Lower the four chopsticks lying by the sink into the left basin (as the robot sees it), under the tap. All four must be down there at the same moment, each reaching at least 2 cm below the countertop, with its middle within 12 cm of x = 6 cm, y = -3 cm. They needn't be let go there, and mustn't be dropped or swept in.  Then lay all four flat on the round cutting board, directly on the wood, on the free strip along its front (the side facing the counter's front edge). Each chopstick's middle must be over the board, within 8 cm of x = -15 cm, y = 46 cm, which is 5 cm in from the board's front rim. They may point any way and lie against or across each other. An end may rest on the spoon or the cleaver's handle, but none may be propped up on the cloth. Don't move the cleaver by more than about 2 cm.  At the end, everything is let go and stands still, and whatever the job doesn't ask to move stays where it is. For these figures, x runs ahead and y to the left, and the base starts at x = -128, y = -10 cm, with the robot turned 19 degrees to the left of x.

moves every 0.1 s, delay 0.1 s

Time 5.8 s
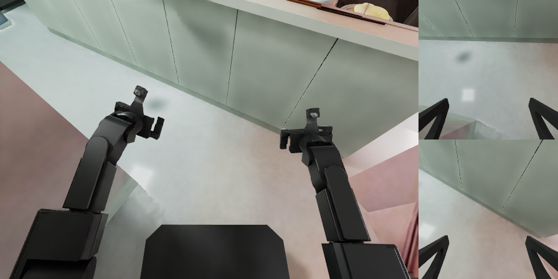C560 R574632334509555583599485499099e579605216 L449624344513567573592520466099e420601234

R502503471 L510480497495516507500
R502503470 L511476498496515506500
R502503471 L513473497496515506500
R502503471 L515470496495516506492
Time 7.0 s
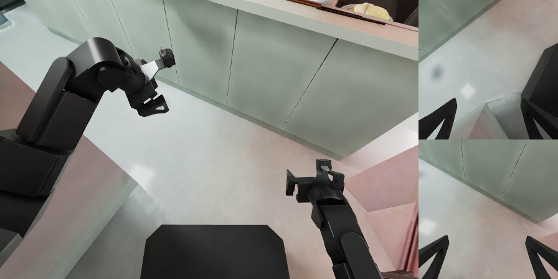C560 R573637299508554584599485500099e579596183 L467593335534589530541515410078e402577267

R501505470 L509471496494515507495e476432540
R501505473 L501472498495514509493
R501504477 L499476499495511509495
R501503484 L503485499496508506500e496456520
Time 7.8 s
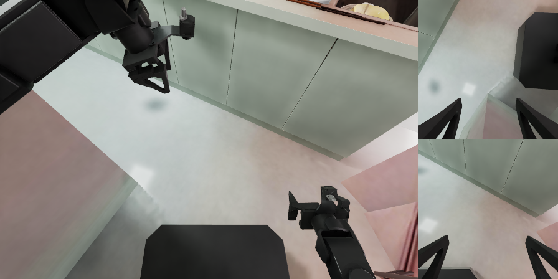C560 R572639283508554584599486500099e577589170 L475574331529596506507504400067e396541289

R502501494 L501493499498503502500e500473508
R502501495 L496495502
R502501495 L494497501499501502494
R502501495 L496496500498502502494e499476504
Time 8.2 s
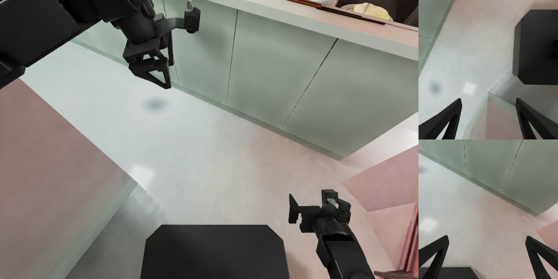C560 R572639282508554583599486500099e577588169 L477571330527596503501503400065e397533292

R502502494 L498494502498501502500e500470505
R501502494 L494492503500501504500
R502502496 L494497502
R502501498 L495501501e498492499
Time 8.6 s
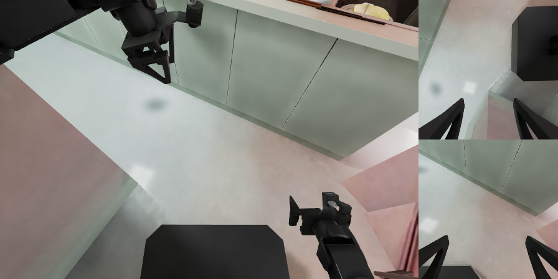C560 R572639280508554584599486500099e577587168 L478569331525597501497502400061e398526294

R502501499 L496502500e498494499
R502500499 L494500501
R502501499 L495498502
L495498502
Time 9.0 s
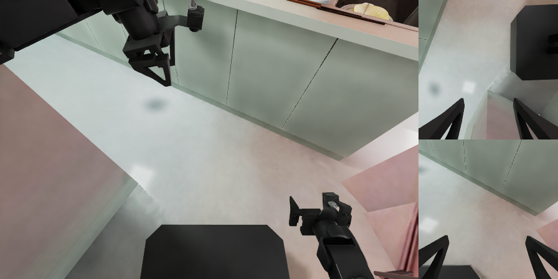C560 R572639280509554583599486499099e577587168 L478570330525597500497500400061e398525294

L496499502
L498500501
hold
hold
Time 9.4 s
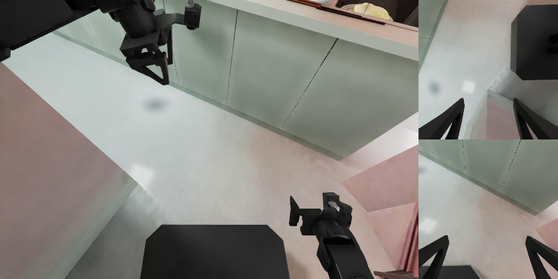C560 R573639280509554583599486499099e576587168 L477569330524597500498501400061e398525294

hold
B505500498
B510499495
B515499493
B518499492
B520498491
B520498491
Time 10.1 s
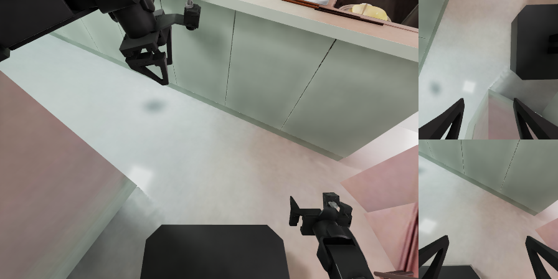C560 R573639282510554583599486498099e576587170 L477569334524597500497501400061e398525297

B520497491
B520497491
B520497492
B520497491
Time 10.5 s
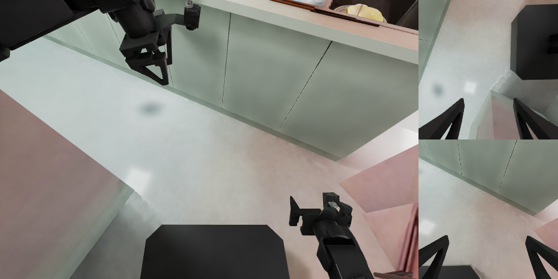C560 R573641280509554583599486498099e576589168 L477571331524597500498501400061e398526294

B520498491
B520498491
B520498491
B520497491
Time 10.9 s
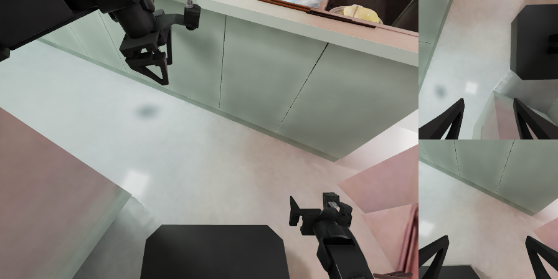C559 R571641283509554583599486499099e576589171 L475571333524597500498501400061e396526296

B520497491
B520497491
B520497491
B520497491
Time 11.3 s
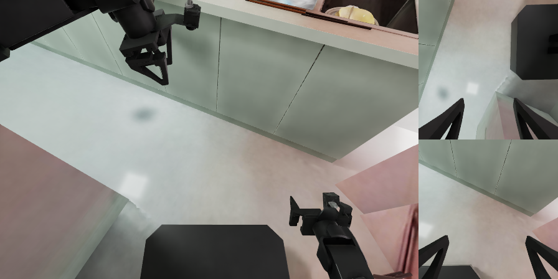C561 R578643280508554584599486500099e584591168 L481573329524597501500501400061e402529290

B520497492
B520498492
B520498491
B520498491
